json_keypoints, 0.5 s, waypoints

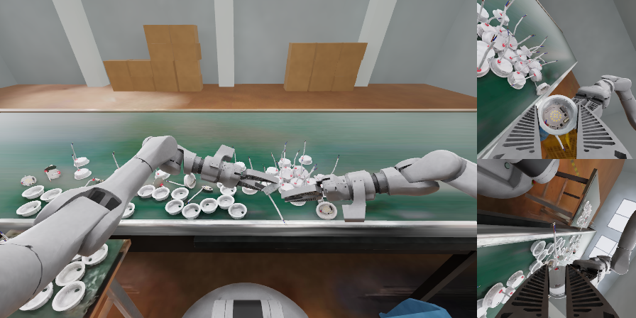R 347 -133 169, 21 89 -40, -39 45 80, 30. L 397 -80 178, -2 -95 -31, -46 -27 84, 74. Base. Camera -118 24 617, 84 1 -54, 1 -100 0
{"right": {"points": [320.9, -239.6, 217.5, 356.4, -144.0, 149.4, 336.7, -121.2, 189.6]}, "left": {"points": [398.9, 34.3, 216.0, 375.0, -92.3, 218.1, 418.4, -66.9, 138.8]}, "base": [0.0, 0.0, 0.000]}

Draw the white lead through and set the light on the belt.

{"right": {"points": [320.6, -233.4, 207.0, 355.1, -136.2, 140.7, 331.2, -114.4, 179.3]}, "left": {"points": [396.6, 32.3, 215.5, 378.0, -94.0, 222.9, 409.0, -72.6, 143.5]}, "base": [-0.3, 0.2, 0.000]}
